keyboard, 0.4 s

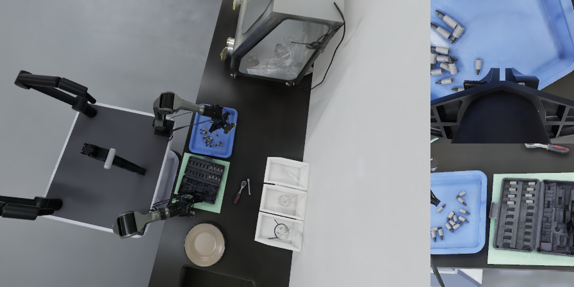R -127 1307 40, 10 94 34, 99 -5 -15, 0. L 46 1266 448, 11 99 5, 69 -11 71, 7. Camera 1337, 1 97 26, 100 -1 0

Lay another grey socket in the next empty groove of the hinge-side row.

R> s1 L> a6 f14 s19 i2 e6 j3 z14
